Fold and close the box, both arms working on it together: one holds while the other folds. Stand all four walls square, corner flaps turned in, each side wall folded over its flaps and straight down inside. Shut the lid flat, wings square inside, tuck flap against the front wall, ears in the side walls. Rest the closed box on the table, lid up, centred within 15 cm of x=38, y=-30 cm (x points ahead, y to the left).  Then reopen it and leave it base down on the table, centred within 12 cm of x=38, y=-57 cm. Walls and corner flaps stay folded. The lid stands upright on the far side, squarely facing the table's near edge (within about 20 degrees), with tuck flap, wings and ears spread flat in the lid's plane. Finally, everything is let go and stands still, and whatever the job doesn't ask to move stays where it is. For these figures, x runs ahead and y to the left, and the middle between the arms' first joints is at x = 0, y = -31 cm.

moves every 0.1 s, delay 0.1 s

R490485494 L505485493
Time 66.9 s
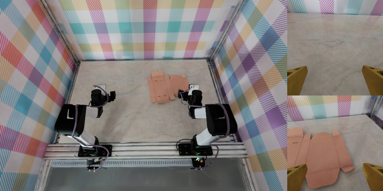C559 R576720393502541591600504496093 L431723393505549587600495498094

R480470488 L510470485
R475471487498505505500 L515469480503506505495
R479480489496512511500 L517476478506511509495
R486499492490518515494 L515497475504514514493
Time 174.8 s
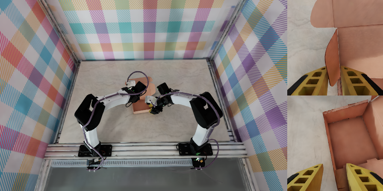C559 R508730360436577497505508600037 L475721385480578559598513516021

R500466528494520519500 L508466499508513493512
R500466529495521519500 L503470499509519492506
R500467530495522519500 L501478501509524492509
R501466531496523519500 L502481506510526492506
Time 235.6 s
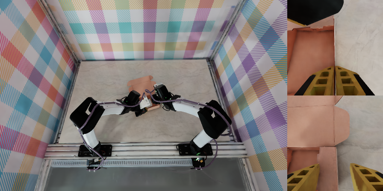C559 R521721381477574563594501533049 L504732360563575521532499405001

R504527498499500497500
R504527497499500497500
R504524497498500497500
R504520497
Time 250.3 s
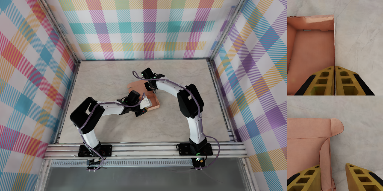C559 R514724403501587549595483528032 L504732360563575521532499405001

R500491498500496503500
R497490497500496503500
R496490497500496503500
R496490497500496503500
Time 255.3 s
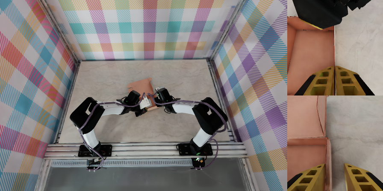C559 R524731380478575562595502532029 L504732360563575521532499405001

R492506499
R492505498
R493505498
R493506497
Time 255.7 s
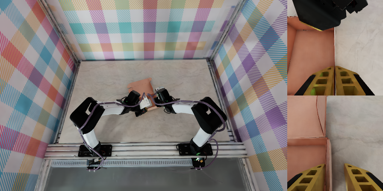C559 R524731381477575562595502532029 L504732360563575521532499405001

R494505497
R496503498
R498501499
hold
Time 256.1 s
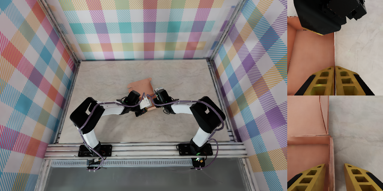C559 R522733380476575562595503532029 L504732360563575521532499405001

hold
hold
R500500500499500499491
R499500500499500499491
R499500500500500499486
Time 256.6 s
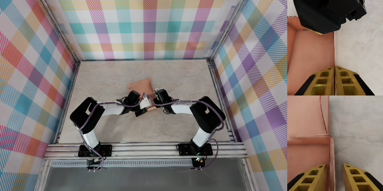C559 R522733380476575562595503532020 L504732360563575521532499405001

R498500500500500500490
R499499500500500500492
hold
hold
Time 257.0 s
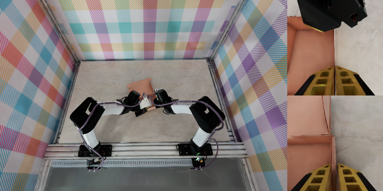C559 R522733379476575561594504533007 L504732360563575521532499405001

hold
hold
hold
R500499501500500500494
R500499501500500500494
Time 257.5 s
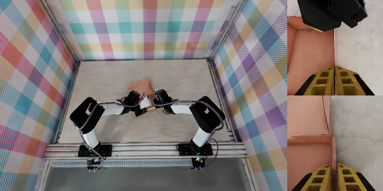C559 R522733379476575561594504533006 L504732360563575521532499405001

hold
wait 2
L500500500500500500514
L500500500500500500514
L500500500500500500511
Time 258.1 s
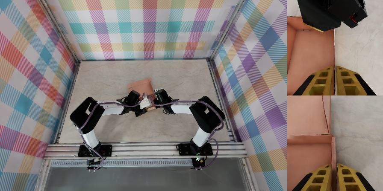C559 R522733379476575561594504533006 L504732360563575521532499405014

hold
hold
hold
L500500500500500500516
L500500500500500500516
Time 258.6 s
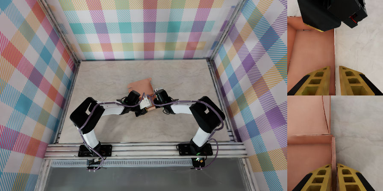C559 R522733379476575561594504533006 L504732360563575521532499405018

L500500500500500500508
hold
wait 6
L500489500
L500477500
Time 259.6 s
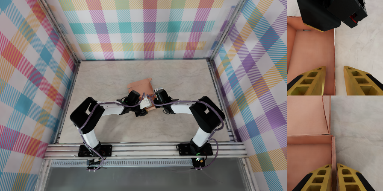C559 R522733379476575561594504533006 L504732360563575521532499405030

L500466500
L502454502
L489457502504500493494
L473467501505500489494
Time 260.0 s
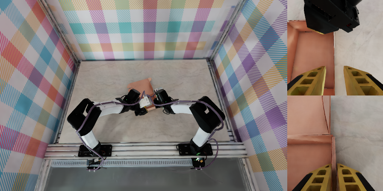C559 R522733379476576561594503533006 L503726359562576520532499405029

L459480496504500487491
L455487496505501486494
R499499500500504500496 L467486510506506485493
R499500499500507500496 L478484524507511484500
